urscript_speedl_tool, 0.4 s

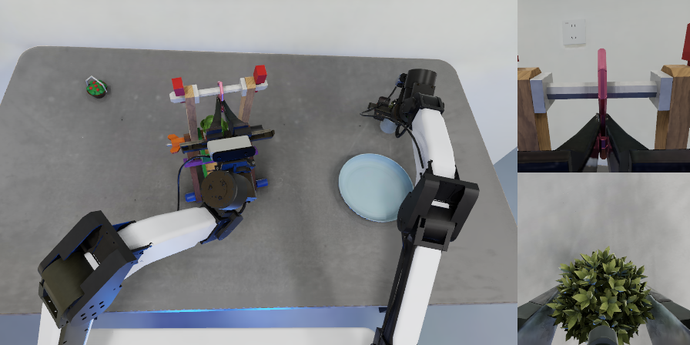R 430 771 609, 18 83 53, 95 -1 -30, 57. L -30 537 436, -24 -26 94, 97 0 25, 5. Camera 842, 7 88 48, 100 -8 0

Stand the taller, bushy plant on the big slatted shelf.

speedl(in_tool([0.000, -0.002, 0.000, 0.00, 0.00, 0.00]), a=5) # right
rq_move(207) # right
speedl(in_tool([-0.025, 0.001, 0.006, 0.00, 0.00, 0.00]), a=5) # left
rq_move(255) # left
